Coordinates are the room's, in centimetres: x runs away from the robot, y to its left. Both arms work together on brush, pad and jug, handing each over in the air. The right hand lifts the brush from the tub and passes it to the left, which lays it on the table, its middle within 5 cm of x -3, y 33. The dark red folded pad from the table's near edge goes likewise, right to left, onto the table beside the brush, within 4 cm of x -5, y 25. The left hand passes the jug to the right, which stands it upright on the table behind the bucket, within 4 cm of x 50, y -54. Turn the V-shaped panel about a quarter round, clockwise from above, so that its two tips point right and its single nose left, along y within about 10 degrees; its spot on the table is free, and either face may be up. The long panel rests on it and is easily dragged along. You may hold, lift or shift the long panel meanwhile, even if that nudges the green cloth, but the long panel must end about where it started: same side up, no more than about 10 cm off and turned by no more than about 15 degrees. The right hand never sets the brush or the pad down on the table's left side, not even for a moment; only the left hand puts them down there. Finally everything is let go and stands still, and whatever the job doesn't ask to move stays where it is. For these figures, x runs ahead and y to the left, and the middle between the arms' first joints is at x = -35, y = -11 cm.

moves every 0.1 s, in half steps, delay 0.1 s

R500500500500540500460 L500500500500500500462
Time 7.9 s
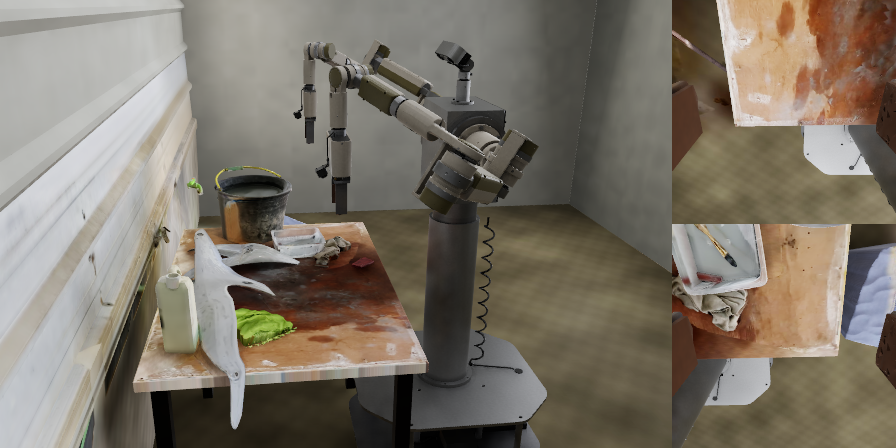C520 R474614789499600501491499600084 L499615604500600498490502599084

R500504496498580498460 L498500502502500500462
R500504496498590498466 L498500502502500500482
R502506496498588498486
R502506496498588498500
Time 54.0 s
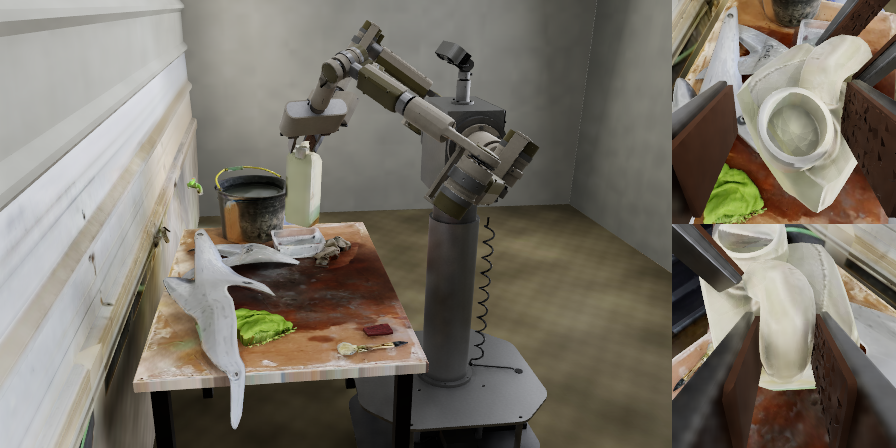C520 R479590648461569440418502557022 L475586637472568568593500538049

hold
L511472471
L522444446
L523432436500500502535
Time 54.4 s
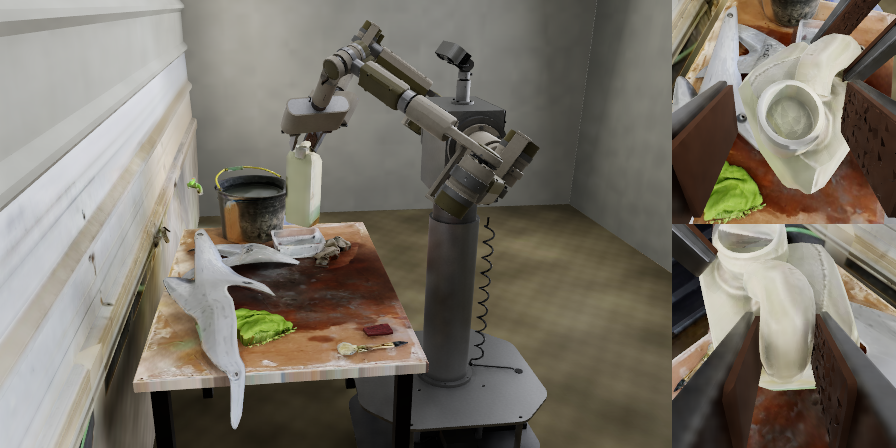C520 R479590648461569440418503557022 L477580631472568568592499538049

L525432436500500500535
L512460463502498500515
L501486490
hold
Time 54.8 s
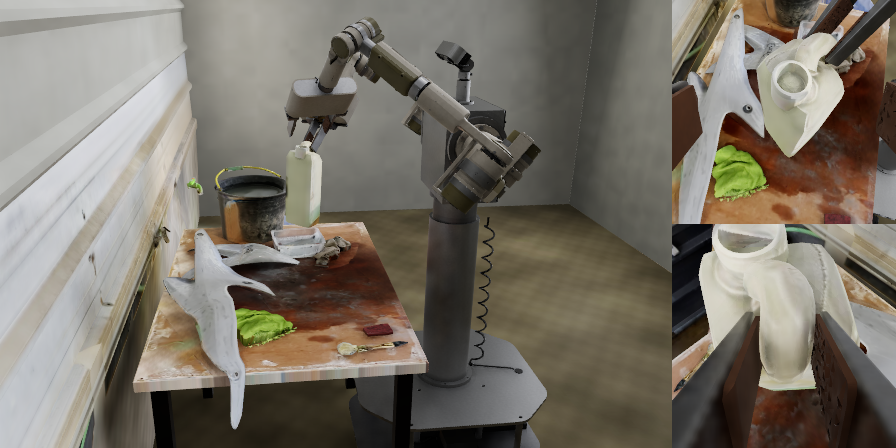C520 R479590648461569440418503557022 L480572623472568568592500539084

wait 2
R466494512496506498490
R374482550488520497490
R255484618480538496490
R163522710479556494490
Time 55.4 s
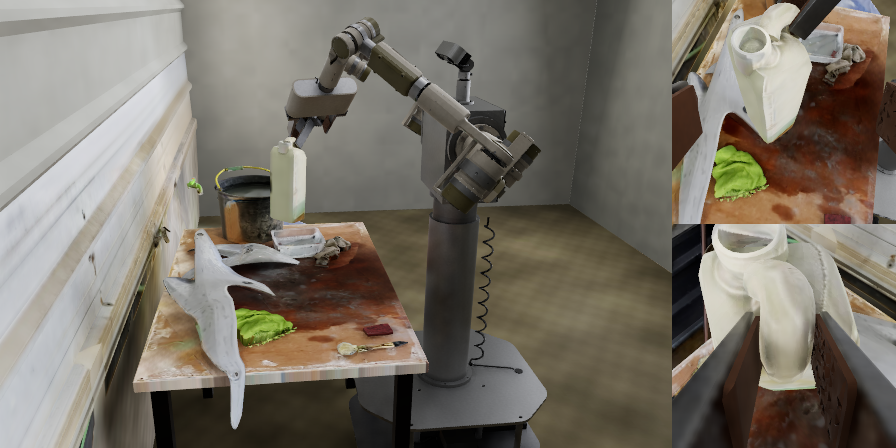C520 R454586659453565440427509567022 L480572623472568568592500539084

R284532651487536494490
R277580711493544493490
R346564654496532496490
R301622766501548492490
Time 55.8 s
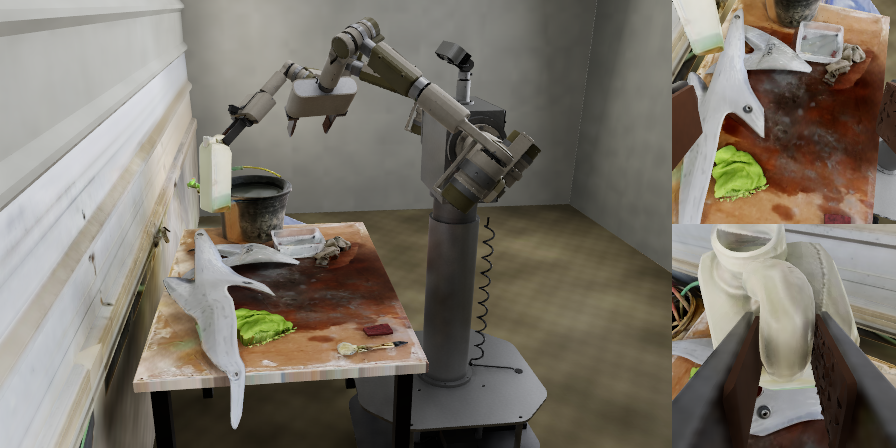C520 R404599701438564454452516586022 L480572623472568568592500539084

R373590681501532494490
R353650787509544491490
R412604689507528495490
R418646767513538491490
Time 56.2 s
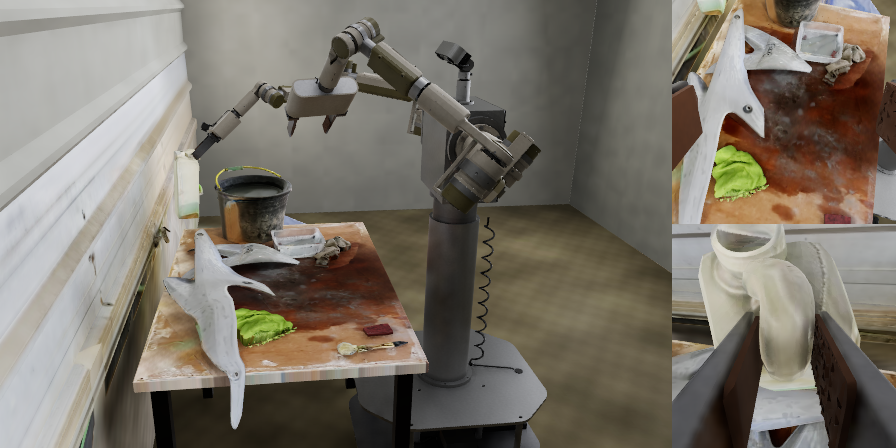C520 R377623750432568475478514597022 L480572623472568568592500539084

R437658791515540492490
R467612706513528491490
R493558598507512495490
R498524540
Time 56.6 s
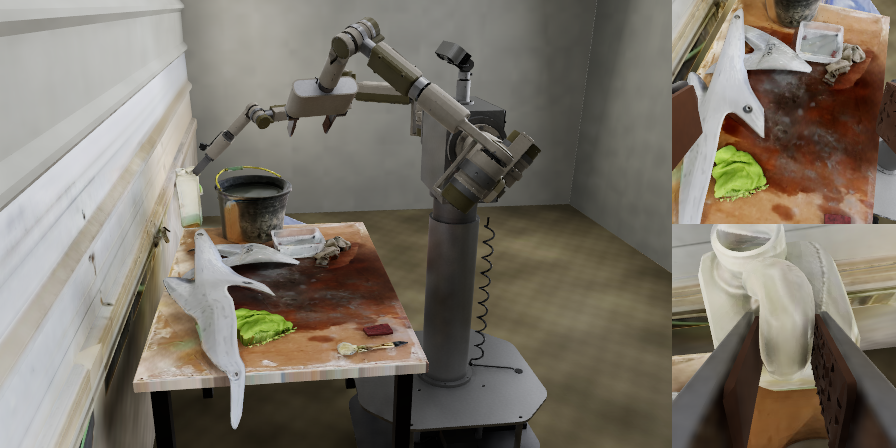C520 R370643786431572491495508600022 L480572623472568568592500539084

R500510520
hold
hold
hold
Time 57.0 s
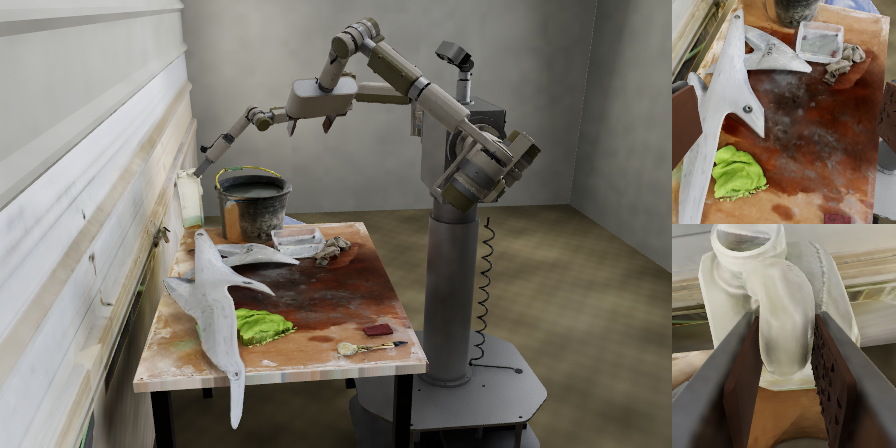C520 R370646790432573493497506600022 L480572623472568568592500539084

R500512500
R500524500
R500528500
R500530500
R500526500
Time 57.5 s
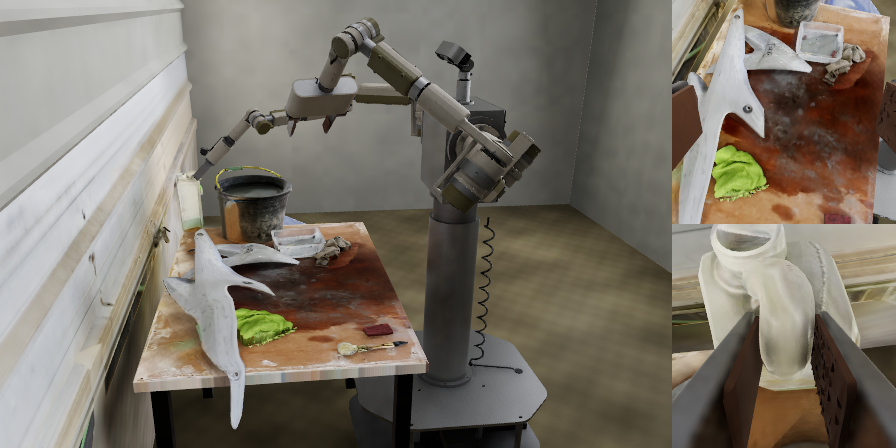C520 R370650790431572493496506600022 L480572623472568568592500539084

R500520500
R500516500
R500514500
R500514500
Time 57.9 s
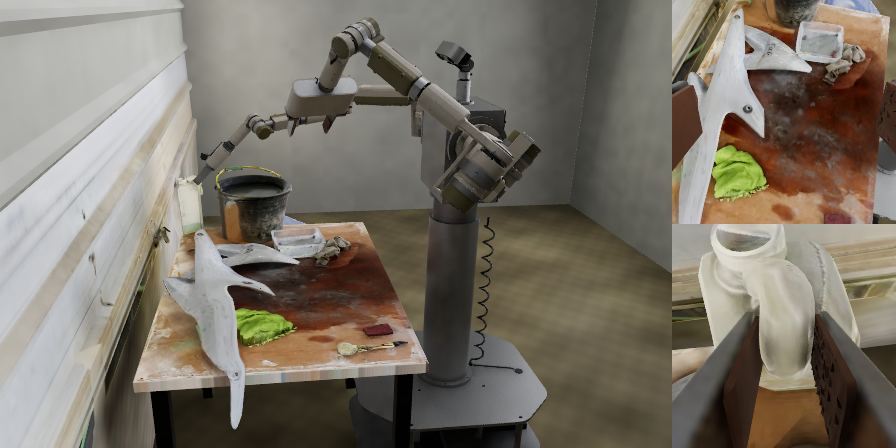C520 R370653790431572493496506600022 L480572623472568568592500539084

R500508500500500500523
R500502500500500500523
R500500500500500500516
hold
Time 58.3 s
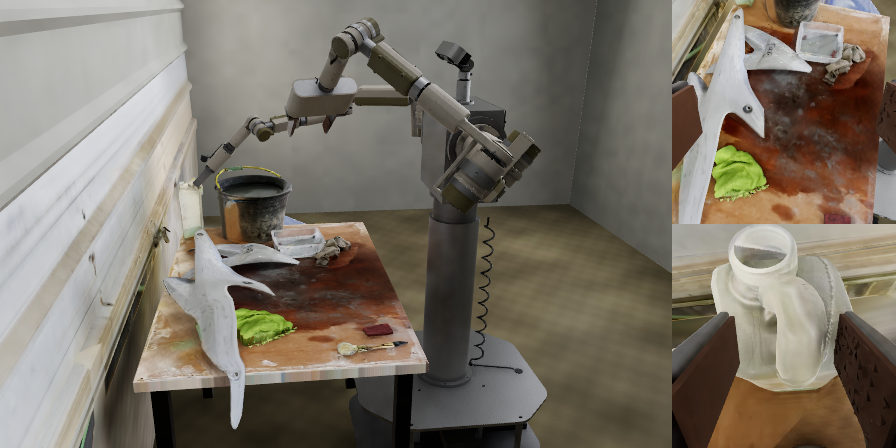C520 R370655790431572493496506600044 L480572623472568568592500539084

hold
hold
R530464503
R560428505
R558416488502504500540
